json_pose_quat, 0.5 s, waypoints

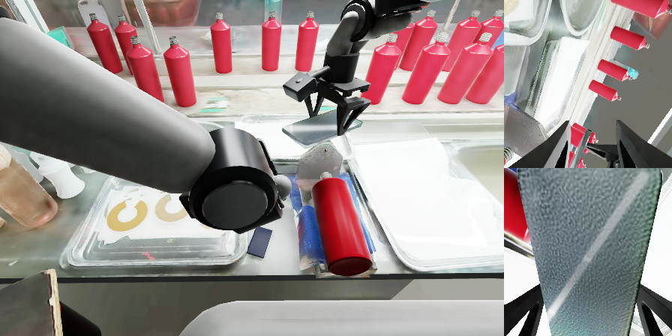R 498 -91 173, -10 2 -100, 85 52 -8, 77. L 388 68 175, 93 7 -36, 31 39 87, 36. Base. Camera 66 63 467, 71 0 -70, 0 -100 -1
{"right": {"position": [0.498, -0.091, 0.173], "rotation": [0.047, -0.491, -0.870, 0.017], "gripper": 0.077}, "left": {"position": [0.388, 0.068, 0.175], "rotation": [0.453, 0.440, 0.698, 0.338], "gripper": 0.036}, "base": [0.000, 0.000, 0.000]}

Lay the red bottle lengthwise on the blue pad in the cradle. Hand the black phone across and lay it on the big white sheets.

{"right": {"position": [0.479, -0.172, 0.146], "rotation": [0.029, -0.463, -0.886, 0.010], "gripper": 0.036}, "left": {"position": [0.379, 0.075, 0.168], "rotation": [0.402, 0.366, 0.791, 0.281], "gripper": 0.037}}
